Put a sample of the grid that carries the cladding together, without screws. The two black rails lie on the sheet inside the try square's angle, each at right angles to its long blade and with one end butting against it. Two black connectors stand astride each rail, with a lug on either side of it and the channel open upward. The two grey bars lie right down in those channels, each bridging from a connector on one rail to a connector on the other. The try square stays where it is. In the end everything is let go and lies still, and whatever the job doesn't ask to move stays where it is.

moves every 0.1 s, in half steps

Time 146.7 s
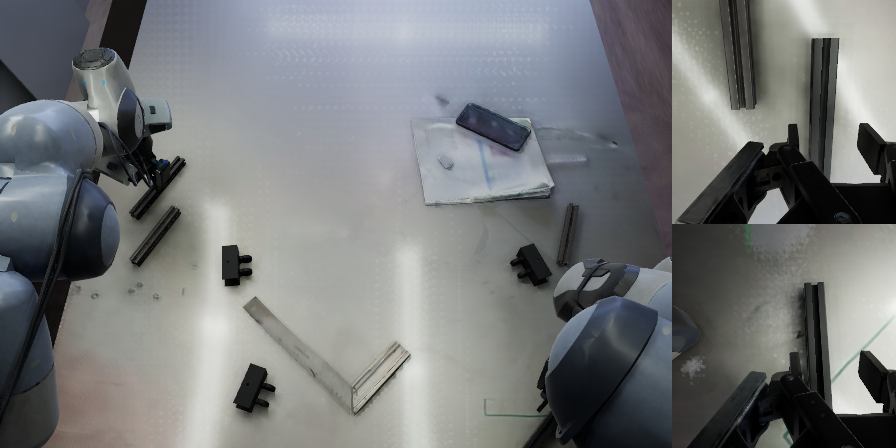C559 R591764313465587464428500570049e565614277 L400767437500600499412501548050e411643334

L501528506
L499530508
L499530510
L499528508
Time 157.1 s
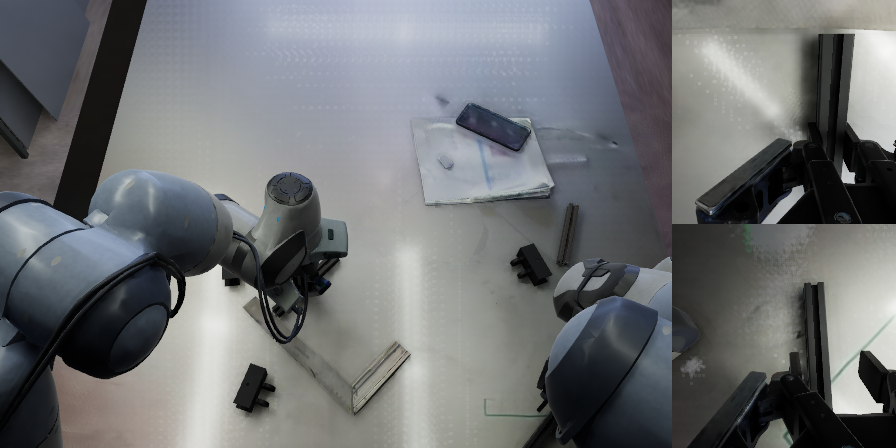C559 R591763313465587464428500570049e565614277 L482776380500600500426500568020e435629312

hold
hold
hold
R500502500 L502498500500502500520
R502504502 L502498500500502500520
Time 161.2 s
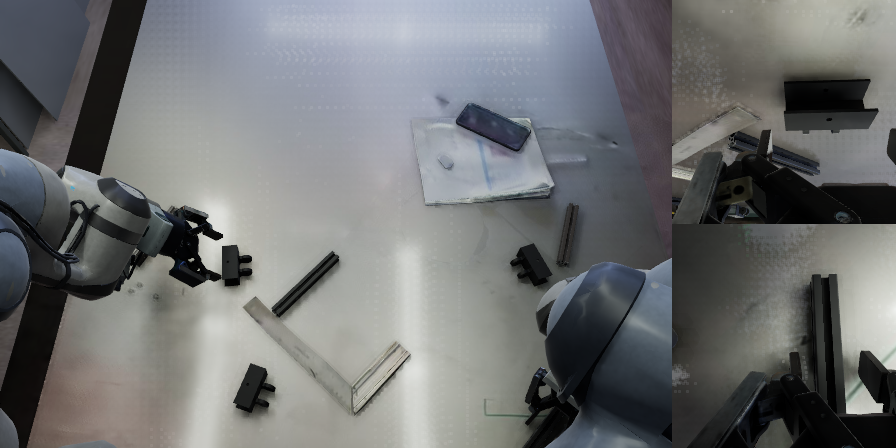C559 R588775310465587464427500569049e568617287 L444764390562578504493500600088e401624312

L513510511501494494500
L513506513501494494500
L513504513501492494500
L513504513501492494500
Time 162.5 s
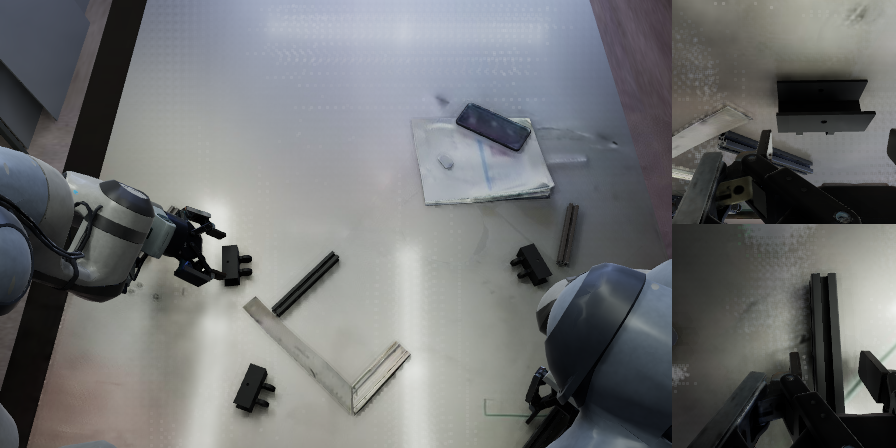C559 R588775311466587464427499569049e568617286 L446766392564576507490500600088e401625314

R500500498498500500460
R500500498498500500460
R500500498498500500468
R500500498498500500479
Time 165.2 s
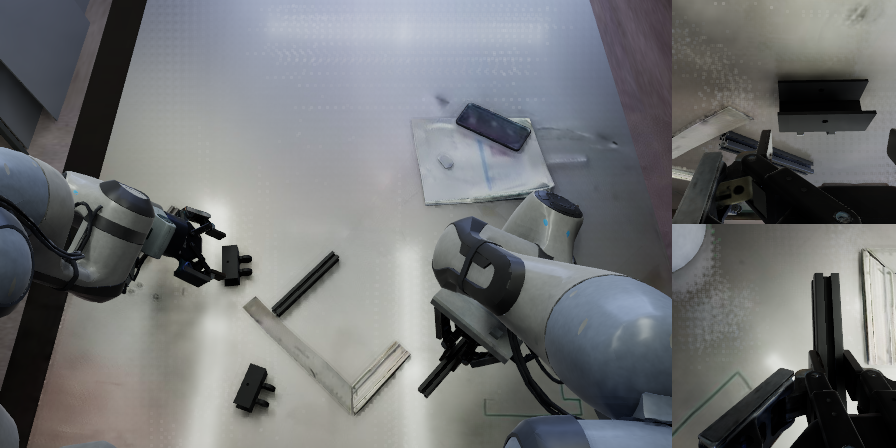C559 R543748334470590469427499568020e553612264 L446766391564577507490500600088e401625314

R352514603498502502490
R350520608494502505490
R350524608493502507490
R365538600491502507490
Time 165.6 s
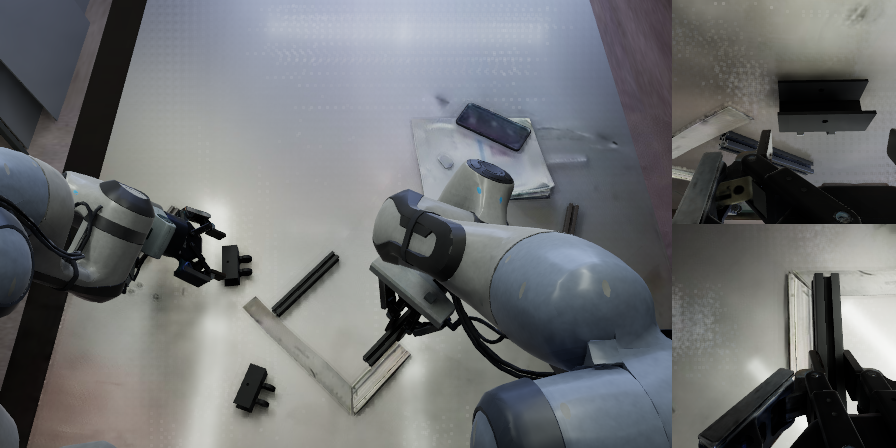C559 R521747347468589468427499569020e550613275 L446766391564577507490500600088e401625314

R377552593490502505490
R403570576490502505490
R424584564492502503490
R450592547494502503490
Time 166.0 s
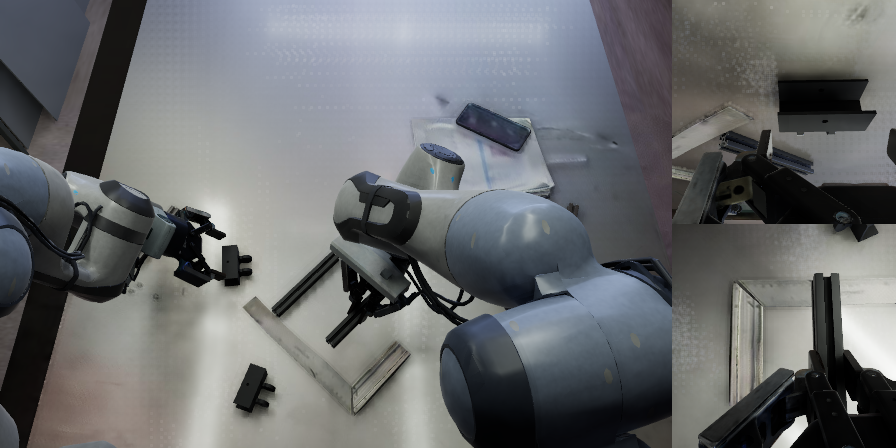C559 R507753356467587465427500568020e547617290 L446766391564577507490500600088e401625314

R469594533
R482586522
R490576517
R491560513
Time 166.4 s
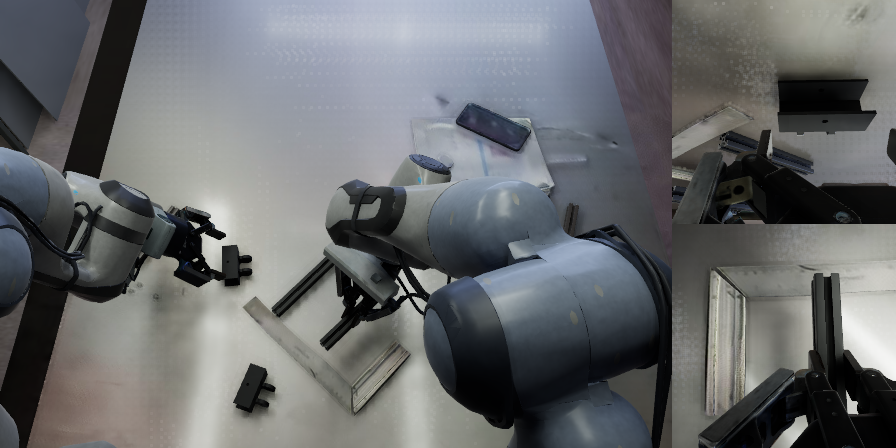C559 R505764358467587463428502569020e545621299 L446766391564577507490500600088e401625314

R491550513
R491536513
R491530511
R491524511
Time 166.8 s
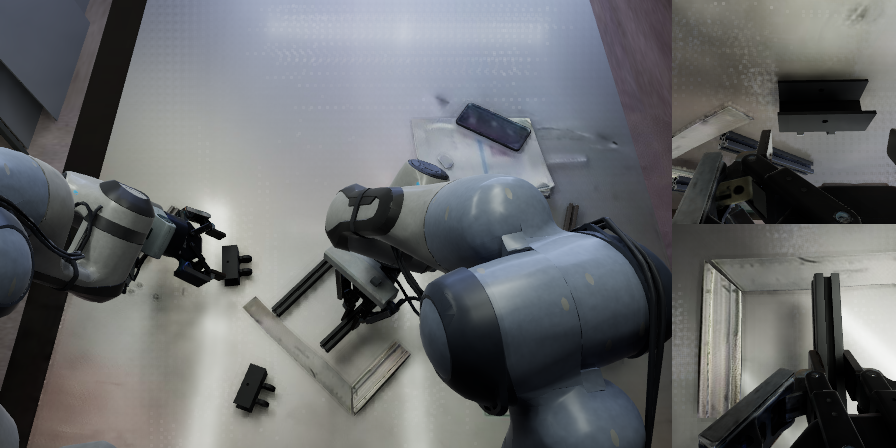C559 R505767358467587463428502570020e544623302 L446766391564577507490500600088e401625314

R491522511
R493520511
R493520509
R495520507
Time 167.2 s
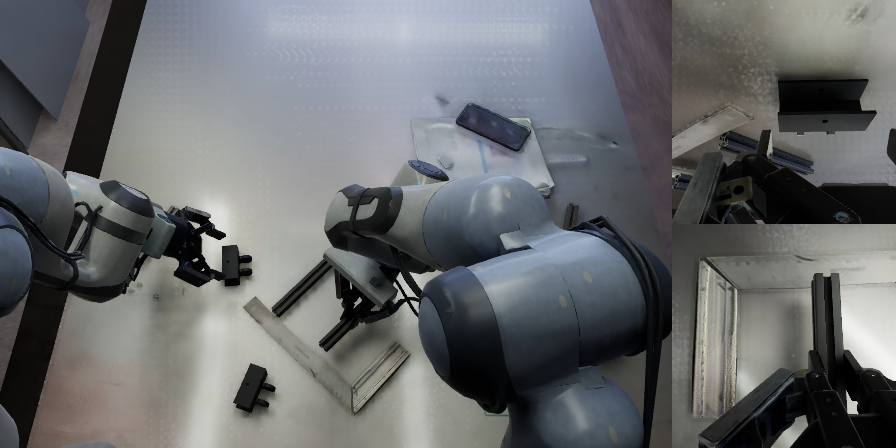C559 R505768359466587464428500569020e544623303 L446766391564577507490500600088e401625314

R496516504
R498510504
hold
R502496502
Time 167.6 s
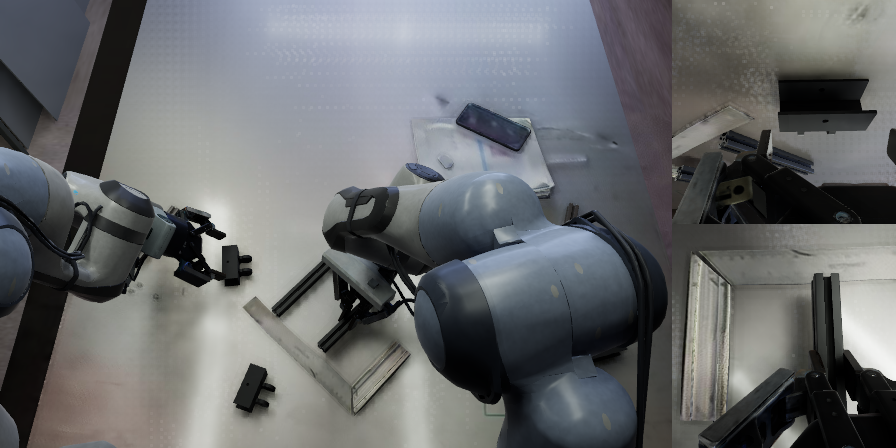C559 R504770360466587464428500569020e544625305 L446766391564577507490500600088e401625314

R502494500
R504494498
R504494498
R504494496
R502494496
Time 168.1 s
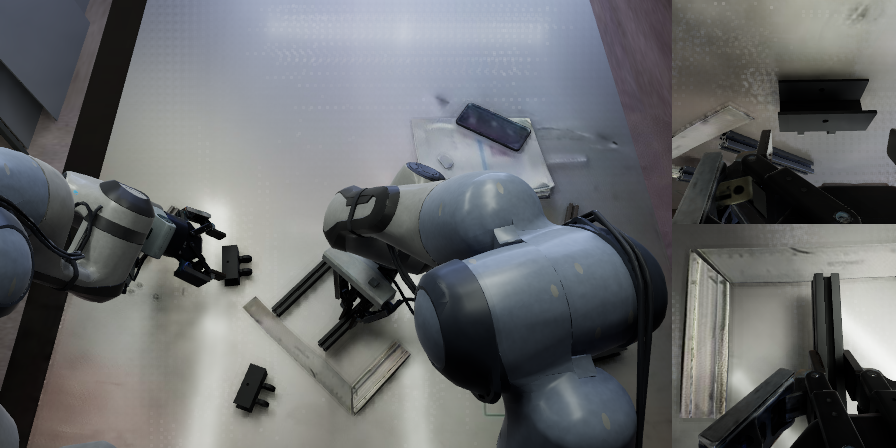C559 R504770360466587464428500569020e544625305 L446766391564577507490500600088e401625314

R502494496
R500494496
R500494496
R500496496
R499500494500498500490
R499504492
R499510492502496500490
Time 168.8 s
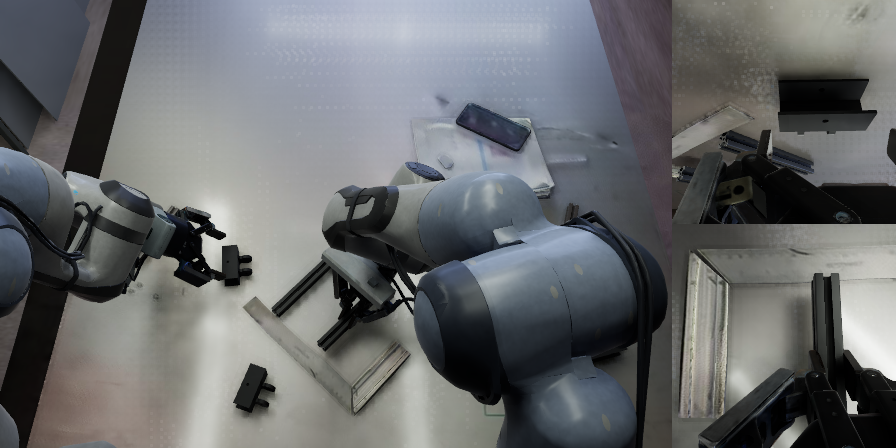C559 R504770360466587464427500569020e544625305 L446766391564577507490500600088e401625314

R499514492
R501518494
R502520496
R502524500
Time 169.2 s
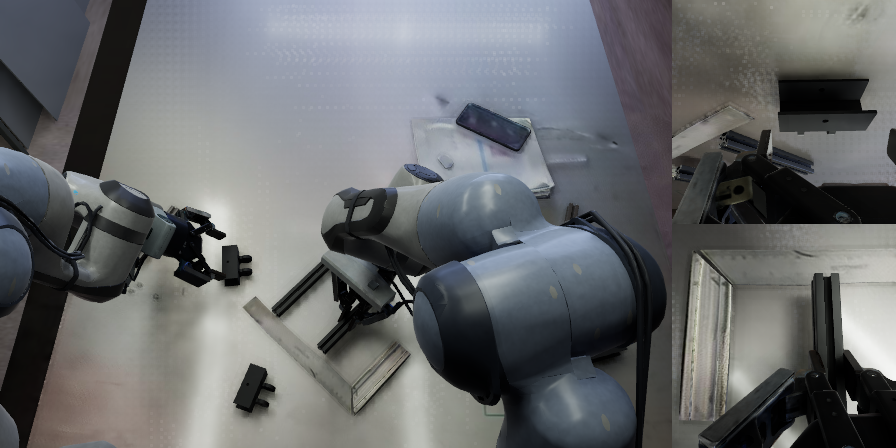C559 R504770359466587464426499568020e543625305 L446766391564577507490500600088e401625314

R502524500
R500526502
R498526500
R498526500
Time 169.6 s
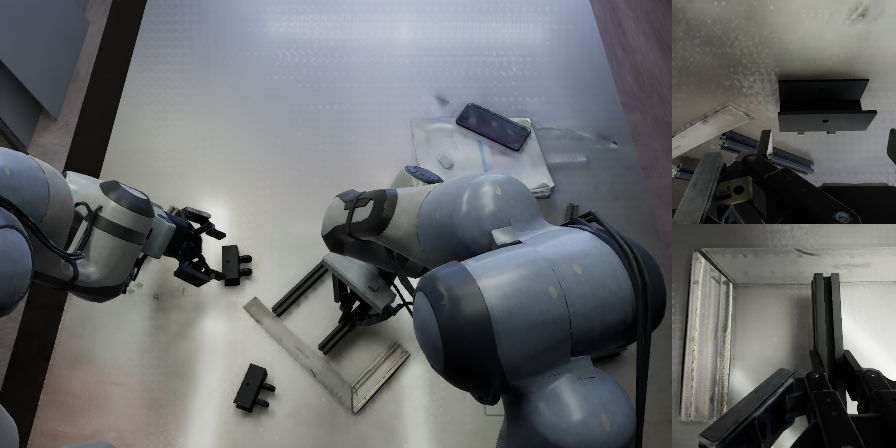C559 R504771359466587464426499568020e543625305 L446766391564577507490500600088e401625314

R496526500
R496526500
R496524500
R496524500
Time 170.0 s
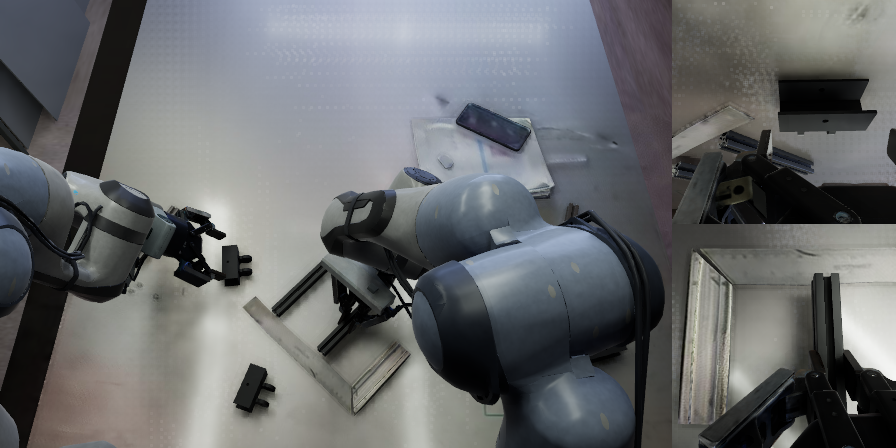C559 R504771358466587464426499568020e543625305 L446766391564577507490500600088e401625314

R496522500
R496522500
R496522500
R496522500
R496520500
R496514500
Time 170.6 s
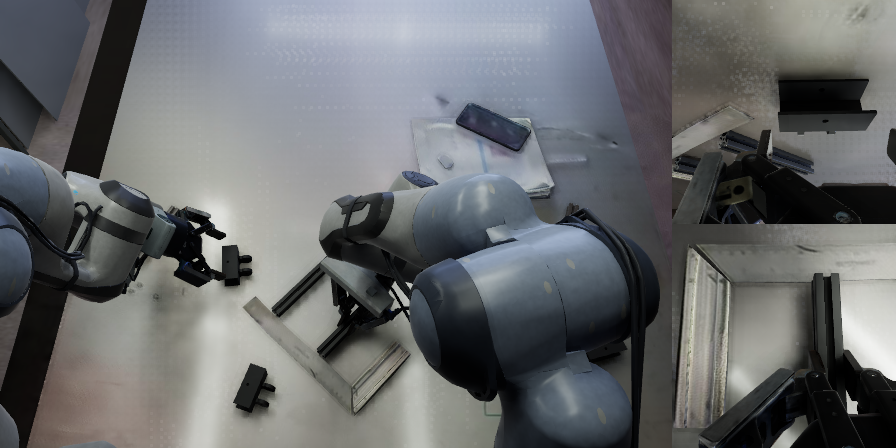C559 R503773358467587465426499568020e543625306 L446766391564577507490500600088e401625314

R496506502
R498500504
R498496504
R498496504
R498496504
R498496504
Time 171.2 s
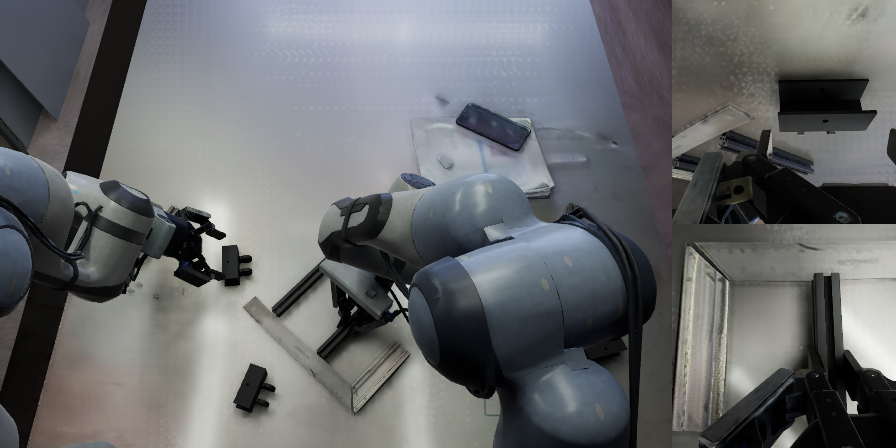C559 R503774358467587465426499568020e543626307 L446766391564577507490500600088e401625314

R498496504
hold
hold
hold
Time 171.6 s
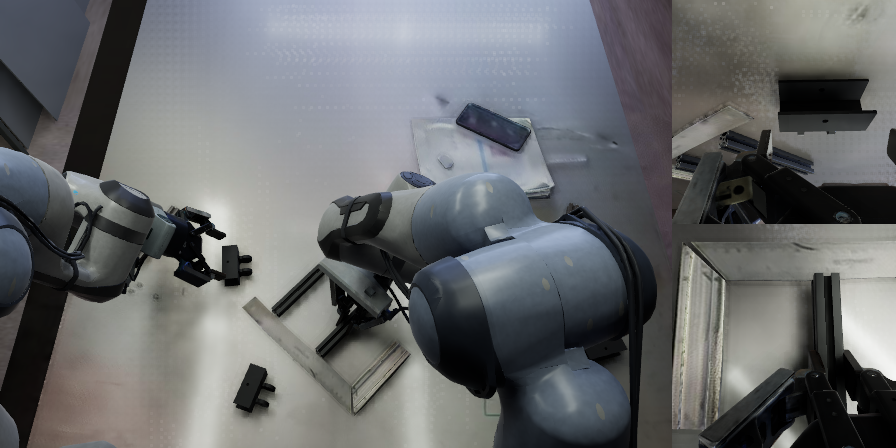C559 R503774359467588465426499568020e543626307 L446766391564577507490500600088e401625314

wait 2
R500500496
R500500496
R498500496
R498498496
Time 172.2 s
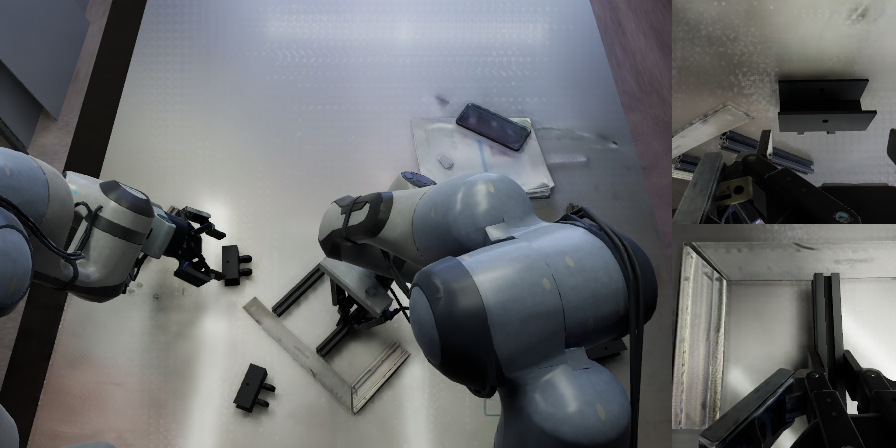C559 R503774358466587465426499568020e543626307 L446766391564577507490500600088e401625314

hold
hold
hold
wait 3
R498498500500500500520 L502502502
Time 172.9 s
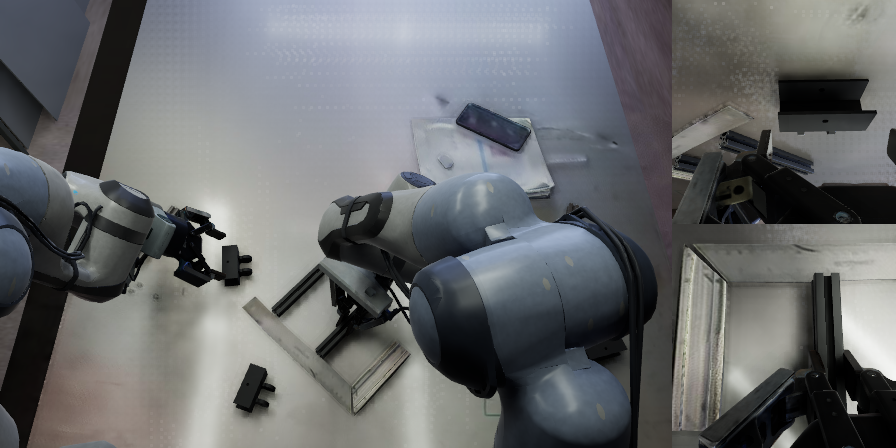C559 R503774358466587464426499568020e543626307 L446766391564577507490500600088e401625314

R498498500500500500520 L504502504
R498498500500500500520 L506506503
R500498500500500500512 L510512503
L512516503
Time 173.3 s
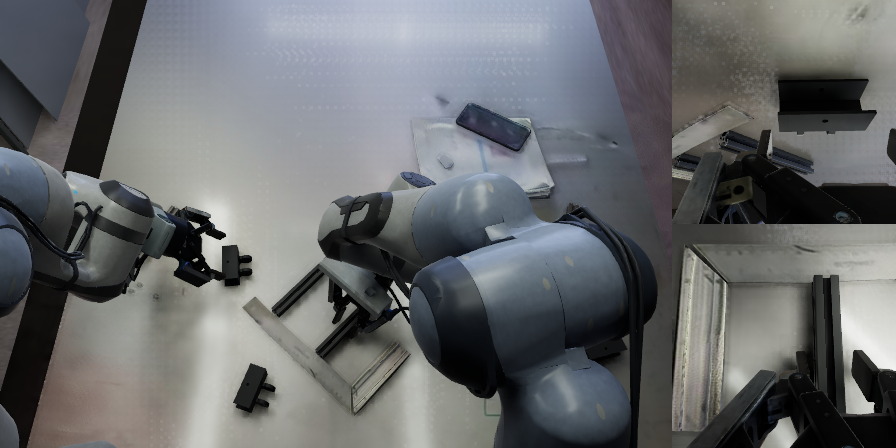C559 R503774358466587464426499568040e543626307 L446766391564577507490500600088e401625314

L514520503
R500492500 L517524504
R500486500 L519526504
R500468500 L519528506
R502450500 L519528508
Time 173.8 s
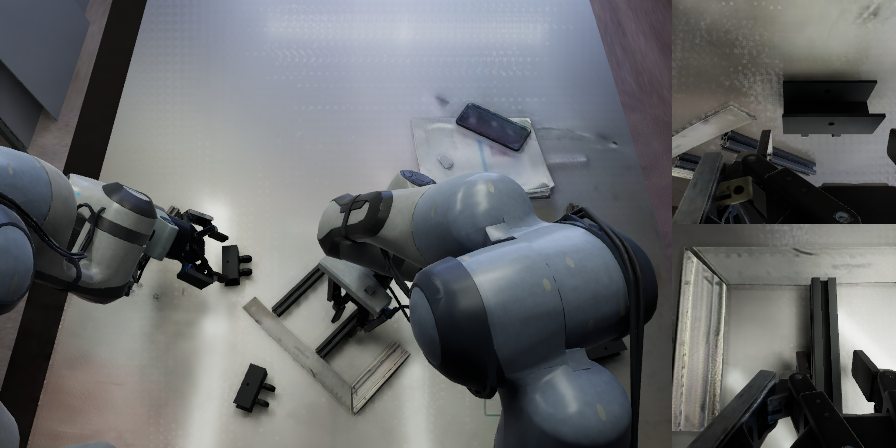C559 R502773358466587464426499567040e543626307 L447767391565576506490501599088e401625315

R508422499 L517530510
R516400496504500500500 L517532512
R544394494510496503500 L515532511
R571396491517492506500 L515532511
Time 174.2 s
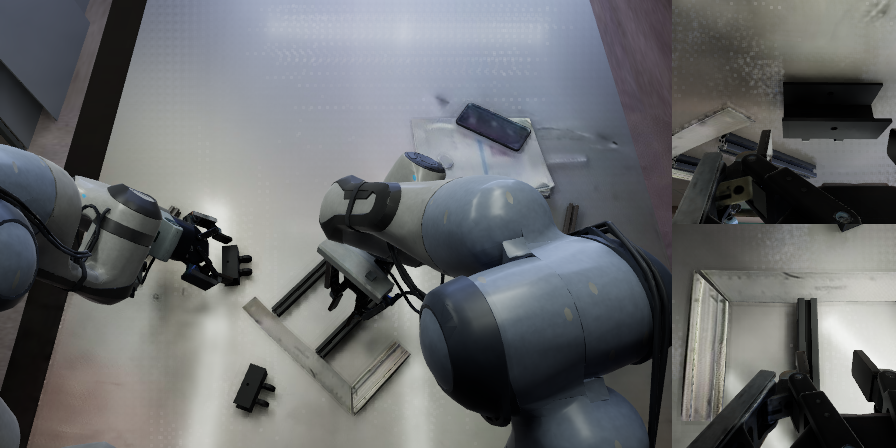C559 R502760360463586465426495567040e545621298 L449769391565576505489502599088e401627317

R613418481529486511540 L515532509
R644436471538480516540 L515532509
R671462465548476517540 L513532509504502504500
R681478464556476518534 L513530509504502504500
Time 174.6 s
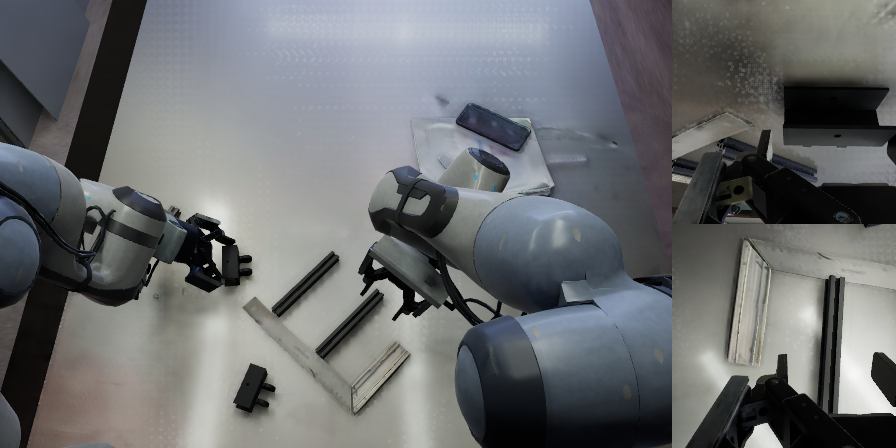C559 R517751360459588474421481559067e550615286 L450771391565576505489502599088e401628318

R685490465564474514521 L511526509504502504500
R683496465567474509508 L509524509506502503500
R682496468566472501500 L507520507506502503500
R678496468568472495500 L507520507506502503500
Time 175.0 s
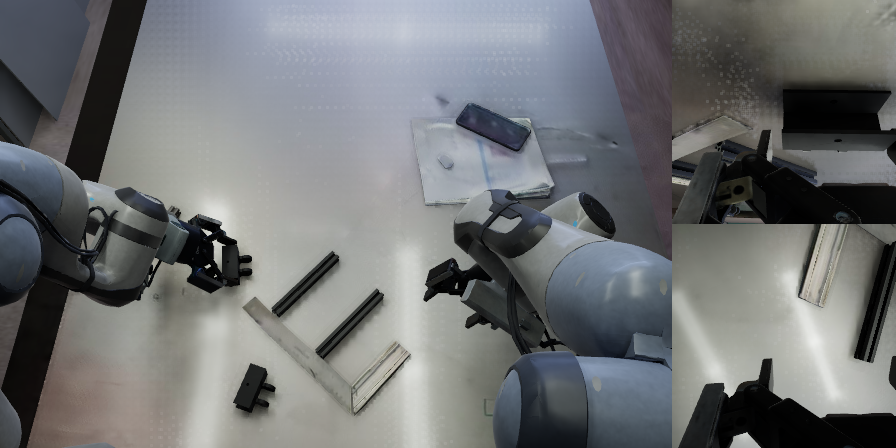C559 R549751356454589499416457534088e556612272 L451772391565576505489502599088e401629319

R676494472567470489500 L507518507504502504500
R674494474565470483500 L505518508504502504500
R675492476562472476500 L507516505
R675494478561472470500 L504512504
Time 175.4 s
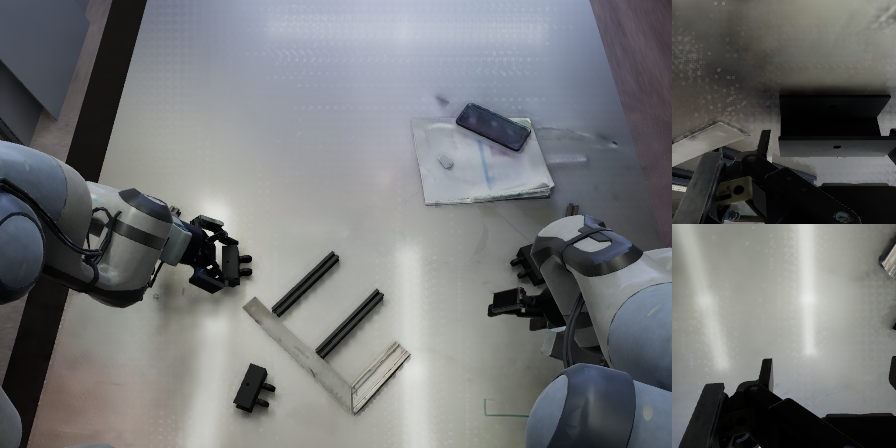C559 R577751354459589522410457507088e560612265 L451774392564576506490501599088e401629320

R675494478556472462500 L502506504
R676494476554472458500
R667500477546474455500
R661508480540476454500 L498496500
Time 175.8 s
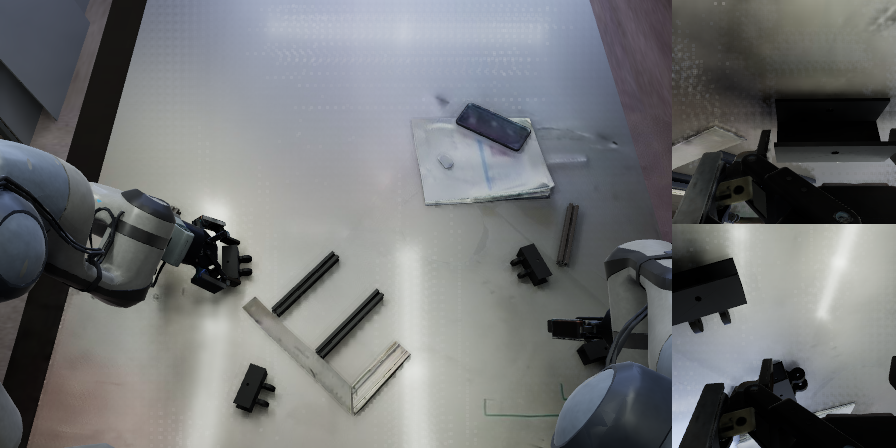C559 R602750351472586543404476484088e563612264 L452774392564576506490500599088e401630321

R639528486530480457500 L498498498
R622548490518482460500 L498498496
R590570493507486469500 L498498496
R566582495498490476500 L498498496
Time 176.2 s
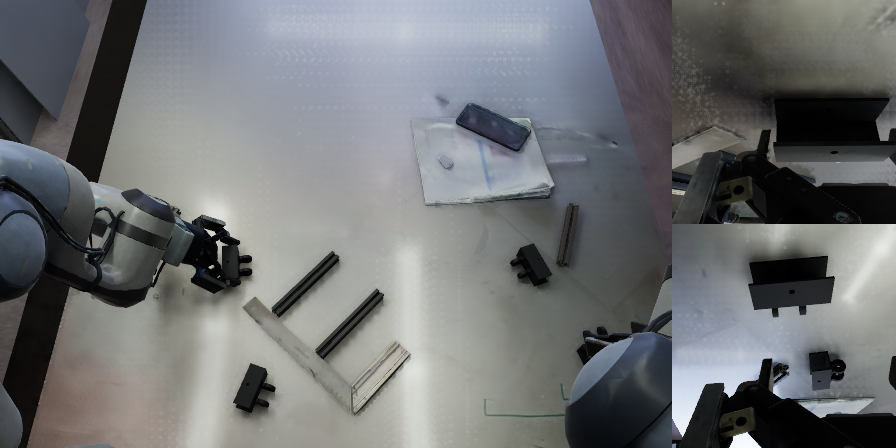C559 R617753349483582554403495476088e566613269 L452774392564576506490500599088e401630321

R542584498492494485500 L498498496
R528578499493494491500 L498498496
R520562498493496493500 L498498496
R518550498495496494500 L498498496
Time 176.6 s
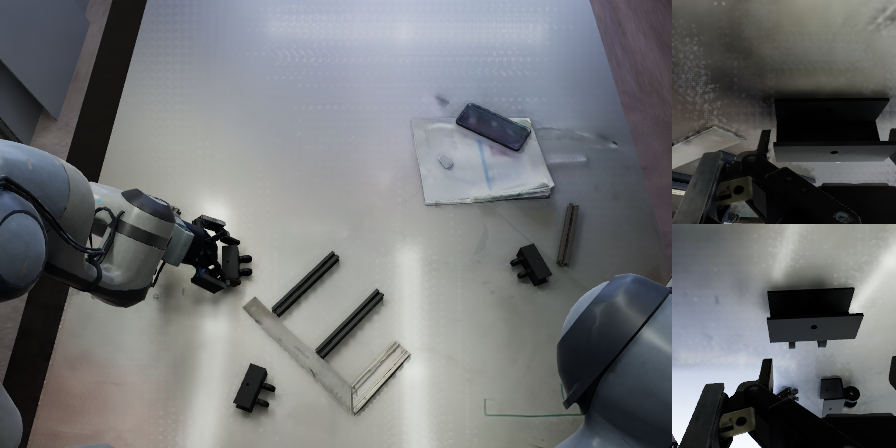C559 R620763349484584553403498474088e568616282 L452774392564576506490500599088e401630321

R514534499495498494500 L498498496
R512522499495498494500 L498498496
R510514497498498496500 L498498496
R510510497 L498498496
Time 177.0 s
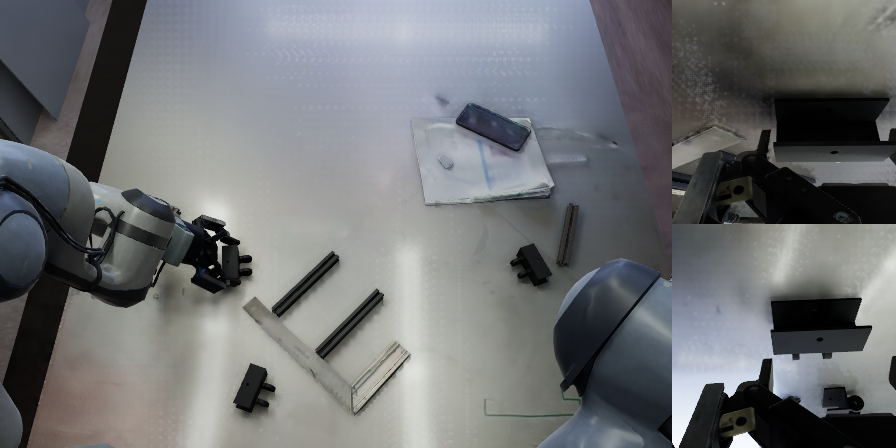C559 R621765349485584552403498474088e569617286 L452774392564576506490500599088e401630321

R510508497 L498498496
R510510495 L498498496
R510510495 L498498496
R507508493 L498496498
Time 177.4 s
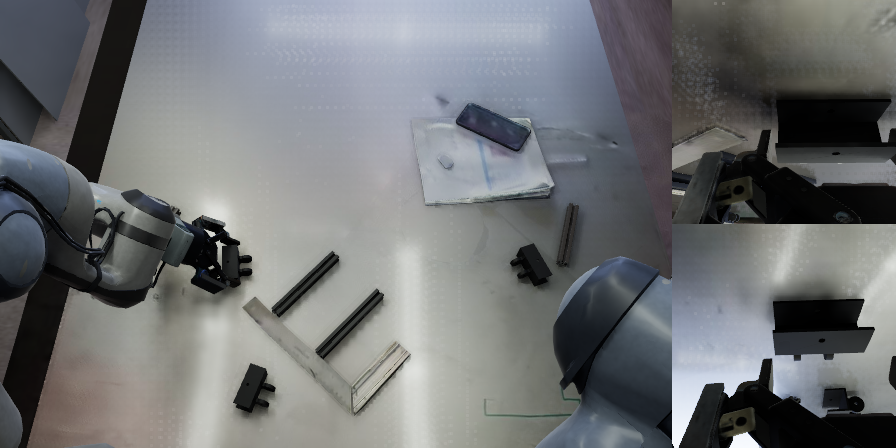C559 R621765349485584552404499473088e569617287 L452775392564577506490500599088e401630321

R508506495
R506502495
R504500498
hold
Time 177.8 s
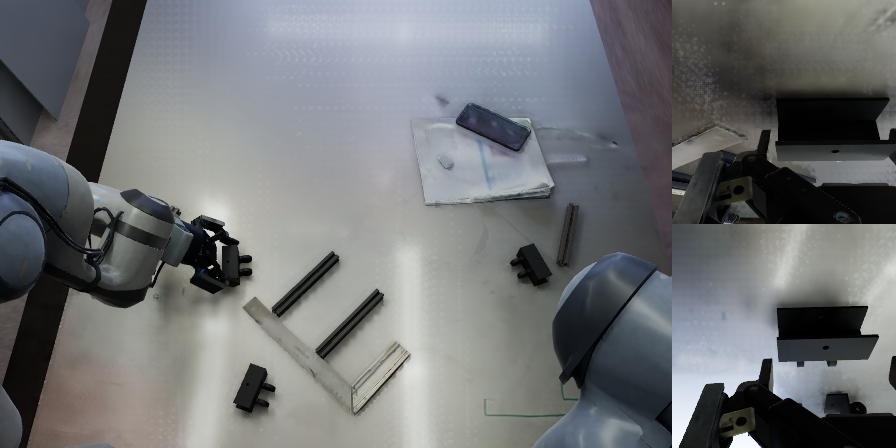C559 R622766349485585551404500473088e569618288 L451774392564577507490500599088e401630321

hold
hold
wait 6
L502502500500500500460
L502502500500500500460
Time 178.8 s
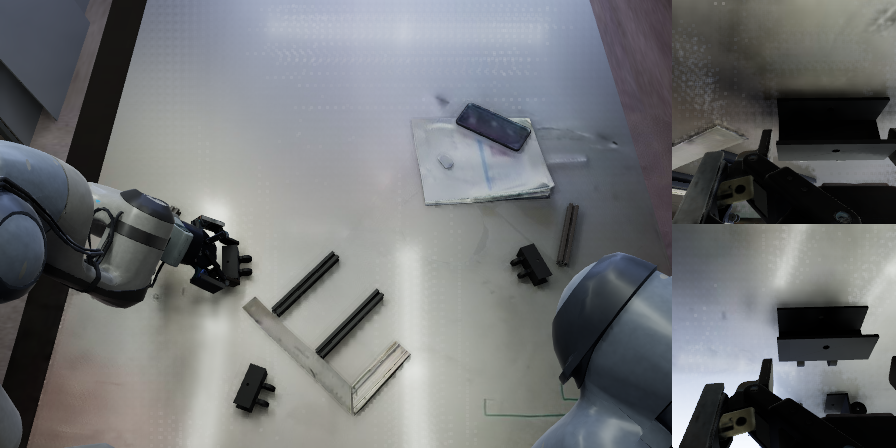C559 R622766349485585551404500473088e569618288 L451774392564577507490500599082e401630321

L502502500500500500460
L502502500500500500460
L502502500500500500460
L502502500500500500460
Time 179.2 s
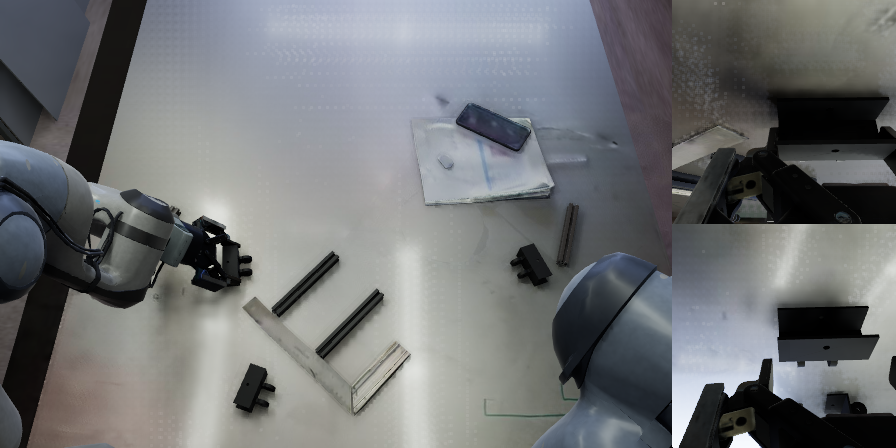C559 R622766349485585551404500473088e569618288 L451774392564577506490500599077e401630321

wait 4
L502496502
L502492502
L502478502
L502464502
L502446500496500502490
L504432498492500505490
L505432489481498514490
